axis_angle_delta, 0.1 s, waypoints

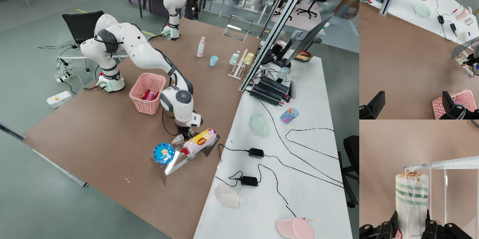R 728 -747 103, 10 4 -99, 87 -48 7, 42. L 431 9 458, 47 -50 -73, 1 -82 57, 88. Camera 838 -1155 884, -20 54 -82, 89 44 8

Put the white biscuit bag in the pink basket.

right position: 0.0 0.0 0.2; rotation: -0.32 -0.95 -0.01 0.1; gripper: 0.0
left position: 0.0 0.0 0.0; rotation: -0.72 -0.09 -0.69 0.5; gripper: 8.8
